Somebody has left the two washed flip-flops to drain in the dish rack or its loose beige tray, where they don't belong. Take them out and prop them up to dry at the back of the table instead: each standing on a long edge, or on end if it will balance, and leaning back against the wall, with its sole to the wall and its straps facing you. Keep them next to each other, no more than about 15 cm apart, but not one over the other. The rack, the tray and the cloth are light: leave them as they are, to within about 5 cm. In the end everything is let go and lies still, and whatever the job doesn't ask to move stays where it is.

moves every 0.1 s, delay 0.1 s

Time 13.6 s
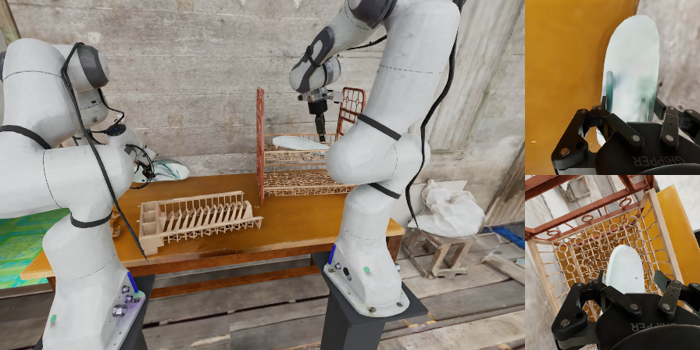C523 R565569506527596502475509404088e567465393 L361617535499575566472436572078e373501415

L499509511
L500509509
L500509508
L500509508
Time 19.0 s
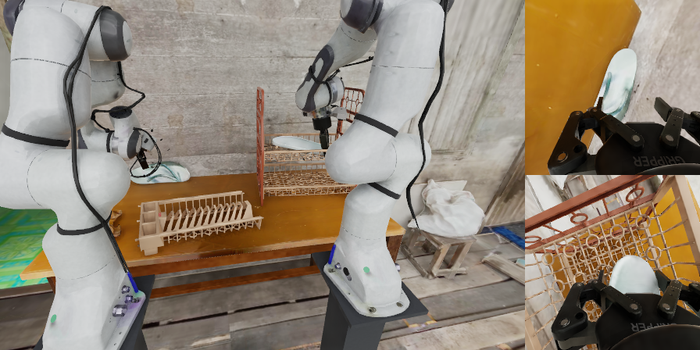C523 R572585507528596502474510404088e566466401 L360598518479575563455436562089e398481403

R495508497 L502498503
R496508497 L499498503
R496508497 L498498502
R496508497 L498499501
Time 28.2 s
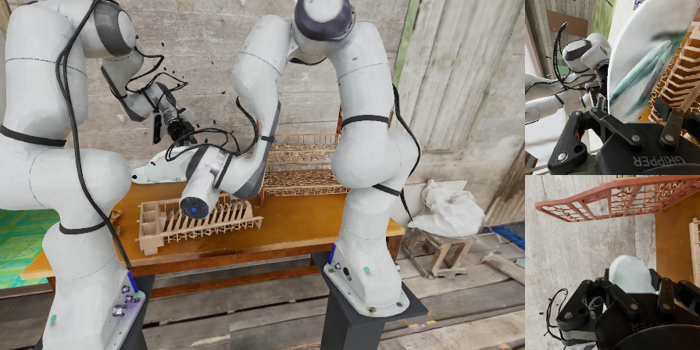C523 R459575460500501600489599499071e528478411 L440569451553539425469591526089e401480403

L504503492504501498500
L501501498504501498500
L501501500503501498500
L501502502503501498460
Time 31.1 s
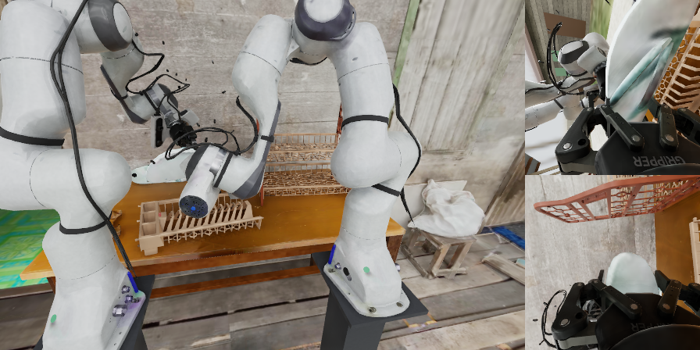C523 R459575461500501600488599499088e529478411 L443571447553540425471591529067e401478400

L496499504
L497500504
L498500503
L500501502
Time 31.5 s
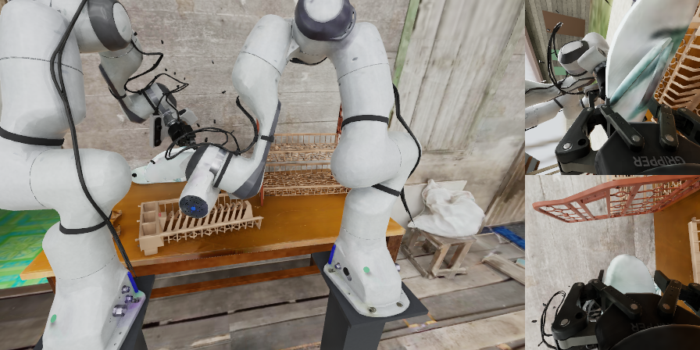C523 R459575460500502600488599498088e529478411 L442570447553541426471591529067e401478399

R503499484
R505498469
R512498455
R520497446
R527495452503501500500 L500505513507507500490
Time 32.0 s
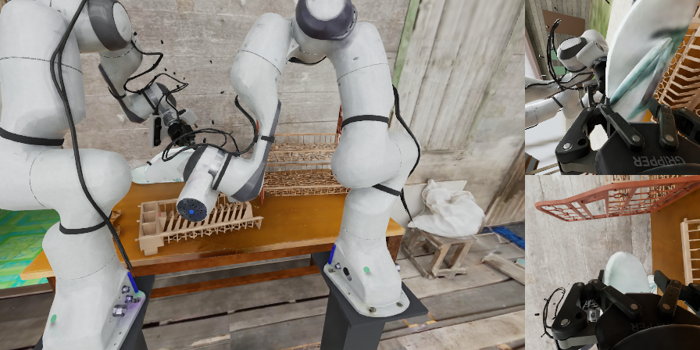C523 R459576453499504600489599496088e528478409 L442570448553541426470591529067e401478399

R531494461504501501500 L499510524515513499490
R526494478504502502500 L497516537522523499490
R519494490503502502500 L496521544527530499490
R513494497503502502500 L496524548527535498490
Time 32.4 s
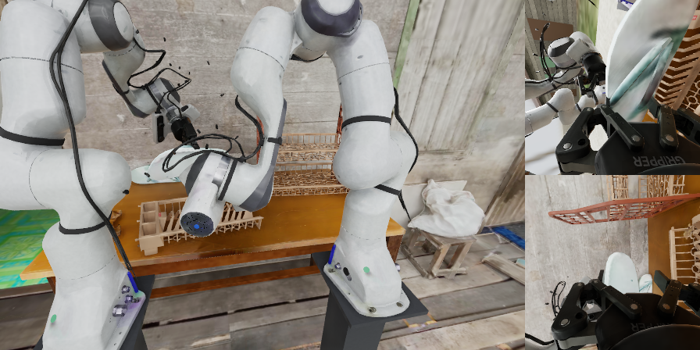C523 R464576442498503600490599497088e528477405 L442571454546552428474586544067e403479400

R510495498502503502500 L496527551527537497490
R510496498502503502500 L494528551525539496490
R510497498502503502500 L493528552524540495490
R507497497502502502500 L492527551522542495490
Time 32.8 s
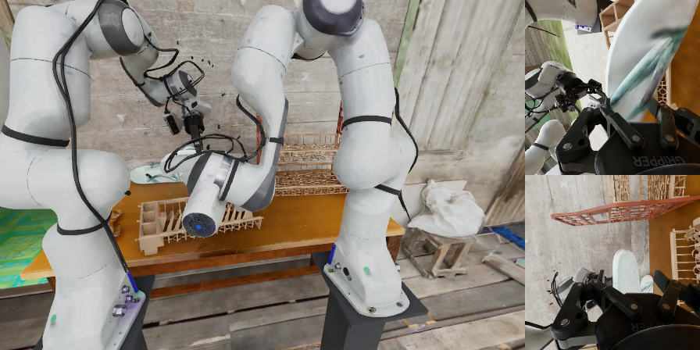C523 R465575442499502600490599498088e528476404 L441577467523571434495569572067e406481404

R504498497 L492526550521543495490
R502499497 L493524548520545496490
L494523547519545496490
L495521544518546497490
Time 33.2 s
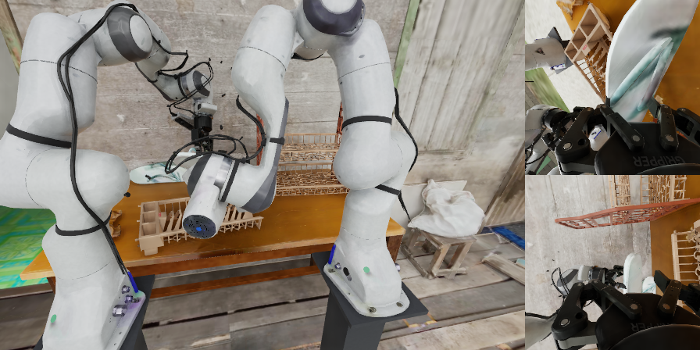C523 R467574441500501600488599499088e528476403 L440583480502585447530550581067e410484408

L495519542517546498490
L495517539517546500490
L495517535517547500490
L496517530516547502490
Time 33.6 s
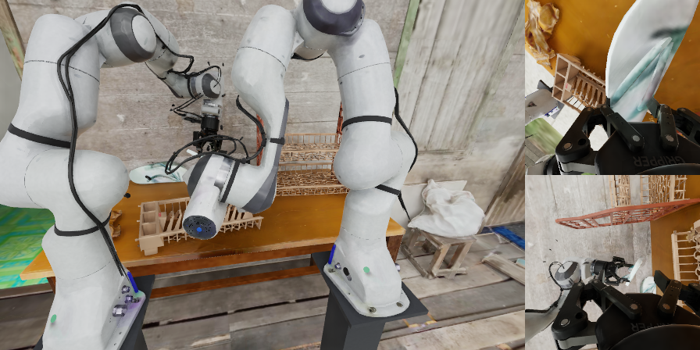C523 R467574441500500600488599500088e528476403 L440587494485593467563534569066e412485408

L495514524515548503490
L494511522514548505490
L494508521514549507490
L495508522512549511490
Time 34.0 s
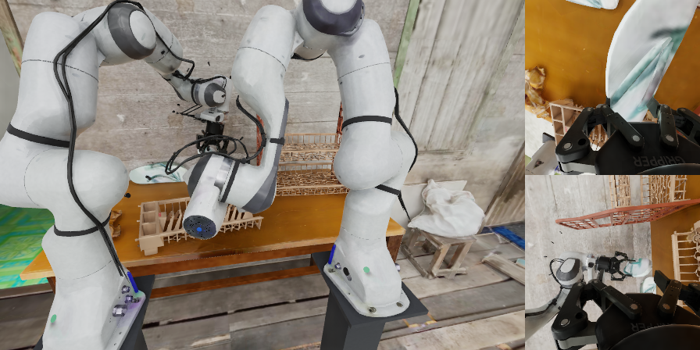C523 R467574441500500600489599500088e528476403 L440592504475597493588526541066e413484406

L496509523511549513490
L498510524509549516490
L499511526508549518490
L498512527507548521490
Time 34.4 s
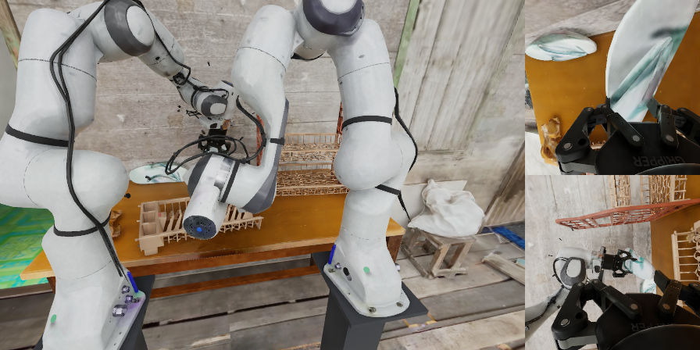C523 R467574441500500600489599500088e528476403 L440595513466592519594534502066e414482404

L499513529507548523490
L501516531506547524490
L502519532505547525490
L503522535505546526490
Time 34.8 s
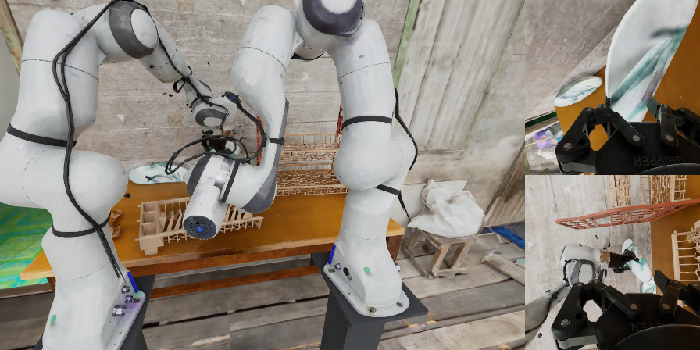C523 R467574441500500600489599500088e528476403 L439597523461581545577555468066e415483405

L504524537505546527490
L505532544504541525490
L506539552504537523490
L506543555502526516490
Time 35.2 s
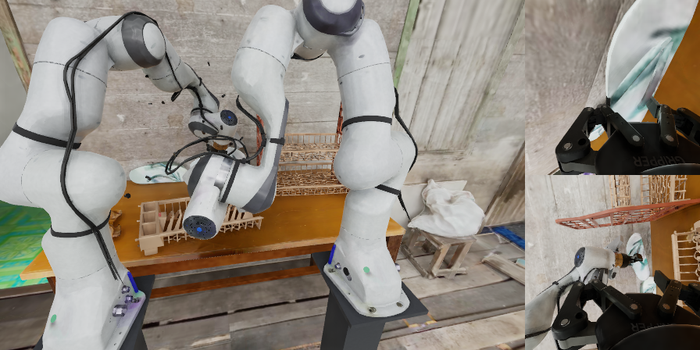C523 R467574441500500600489599500088e528476403 L438602533466568565544573447066e417488410

L506547554500517510490
L506541545500510507490
L506533537500508505490
L506525529500507504490
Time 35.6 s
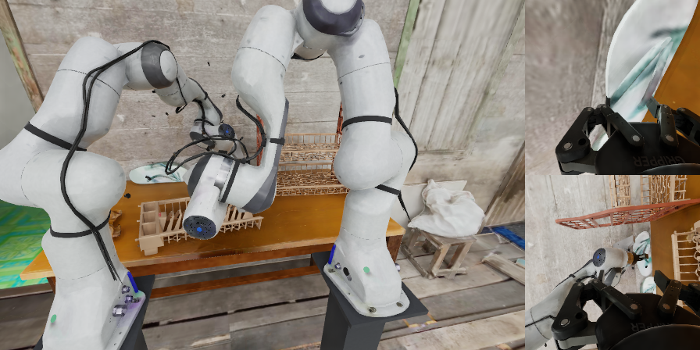C523 R467574441500500600489599500088e528476403 L438613545469565570531576443066e418499420

L505518523500507504490
L504512517500507504490
L503508511499506504490
L503507507499506504490
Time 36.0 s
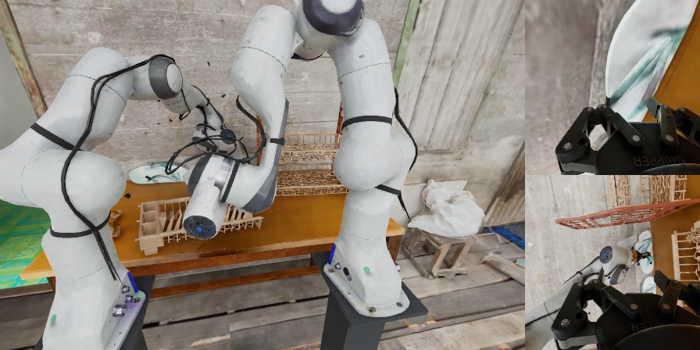C523 R467574441500500600489599500088e528476403 L438618550470564571530577443066e419506424

L503506505499506503490
L503506504499506503490
L503507504499506503490
L502506504499505503490
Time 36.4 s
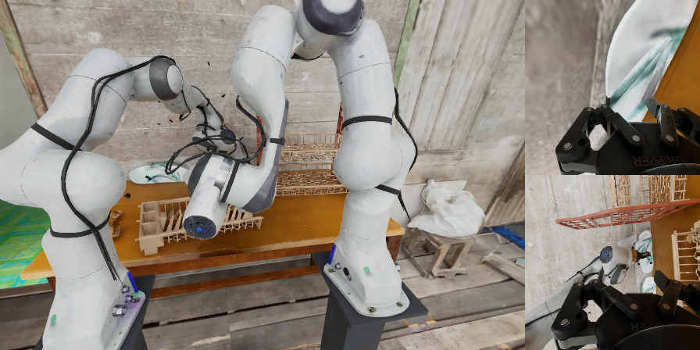C523 R467574441500500600488599500088e528476403 L439618551470564571528577443066e419506424

L501505503499503502490
L501503502
hold
hold
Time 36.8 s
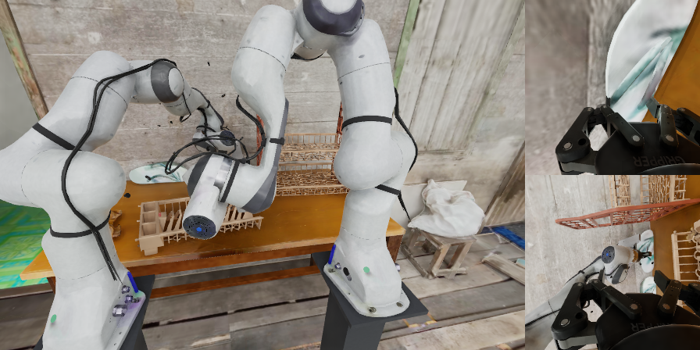C523 R467574441500500600488599500088e528476403 L439620552471564571525577441066e419508425

hold
hold
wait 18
L499501498
L499501498500500500523
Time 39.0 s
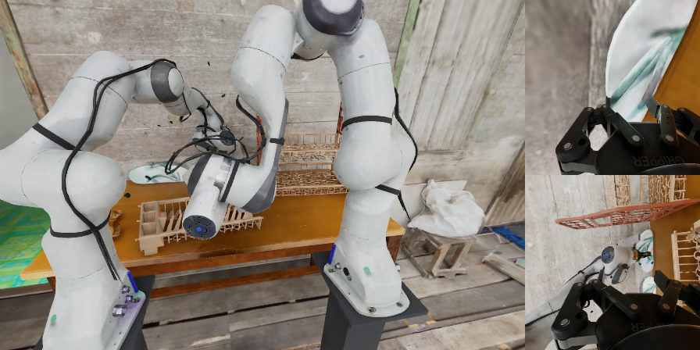C523 R467574441500501600488599499088e528476403 L439619552472564572525577441066e419508425

L500500499500500500523
L500500500500500500523
L500499500501500500515
hold
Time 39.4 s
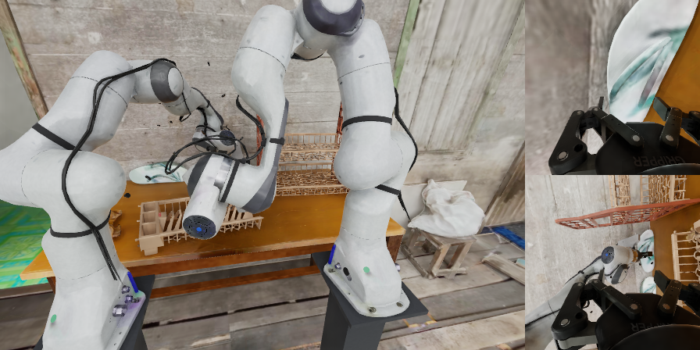C523 R467574441500501600488599499088e528476403 L439619552472564572525577441087e419508425

L500502499
L500503499
hold
hold
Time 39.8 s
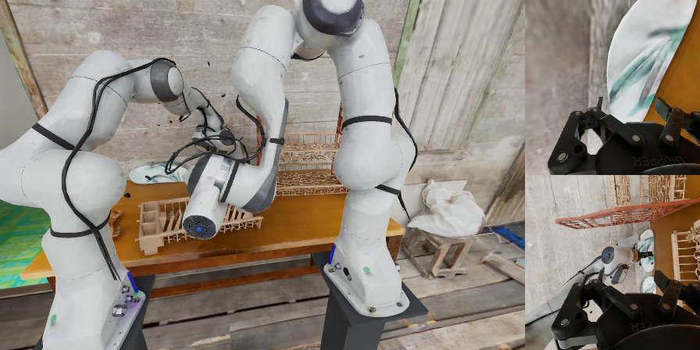C523 R467574441500500600488599500088e528476403 L439619551472564572524577441089e419508425

hold
hold
hold
L506488488
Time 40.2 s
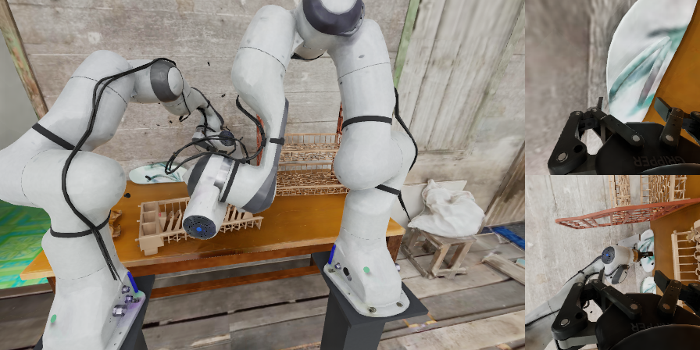C523 R467574441500500600488599500088e528476403 L439619551472563572525577441089e419507425

L512476474
L518462458
L521450446
L501449442500489501500
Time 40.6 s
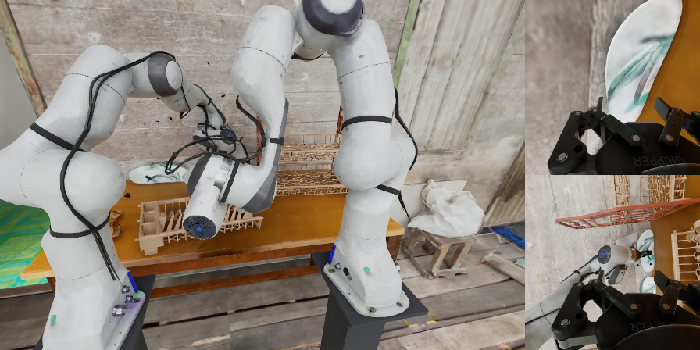C523 R467574441500501600488599499088e528476403 L443615546473564572525577441089e420502421

L479454441499478501500
L462468449498473500500
L456481459497473500500
L467493473497481500500
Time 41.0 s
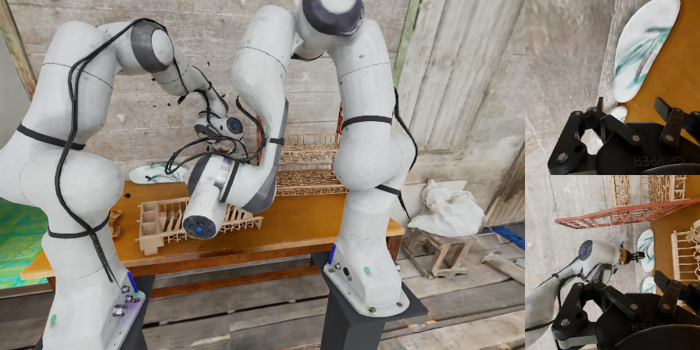C523 R467574441500501600488599499088e528476403 L439601533460562568534579448089e420489410

L481501484497488499500
L493505490497494499500
L497505493497496499500
L498504495497496499500
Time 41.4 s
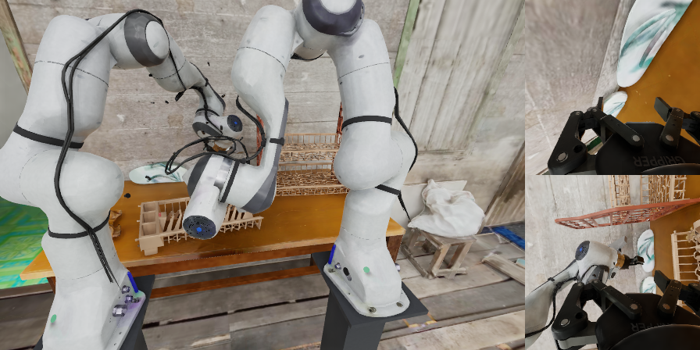C523 R467574441500501600488599499088e528476403 L433600528453562563538579452089e420486407

L499502496498497499500
L500502497498498499500
L501501498
hold
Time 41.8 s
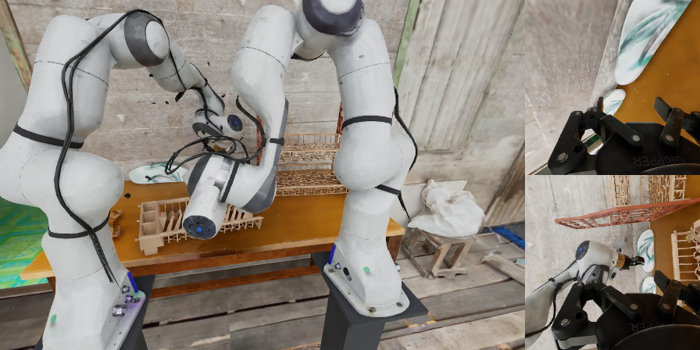C523 R467574441500501600488599499088e528476403 L432600527452563561541578452089e420486407

hold
hold
L501499501
L501499501
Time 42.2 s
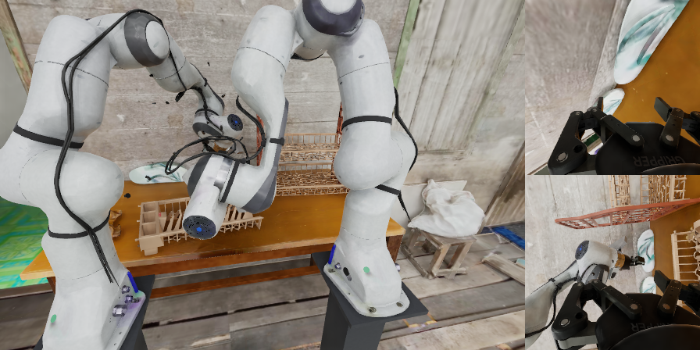C523 R467574441500501600488599499088e528476403 L432601527452564560541577451089e420486407

L500498501
L500498501
L500499501
hold
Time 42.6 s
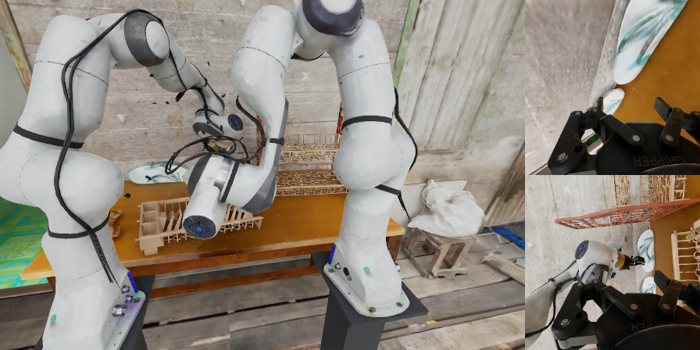C523 R467574441500501600488599499088e528476403 L433601527452564560541577451089e420486407

hold
hold
hold
hold
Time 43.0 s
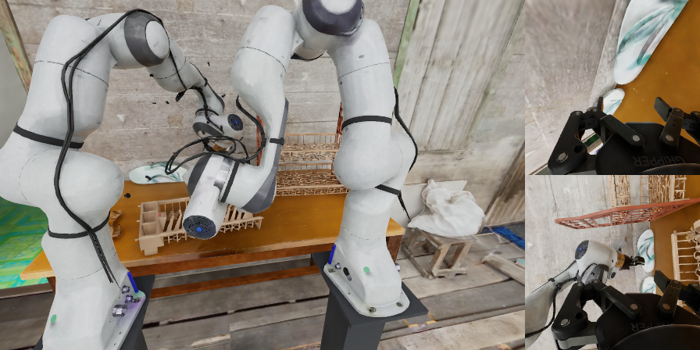C523 R467574441500501600488599499088e528476403 L433600527452564560541577451089e420486407

hold
hold
hold
hold
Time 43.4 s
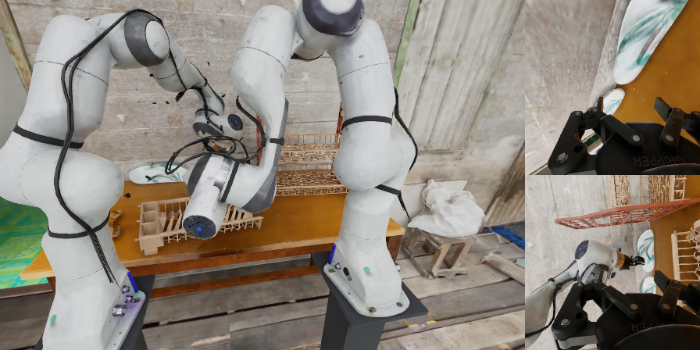C523 R467574441500501600488599499088e528476403 L433600527452564560541577451089e420486407

done
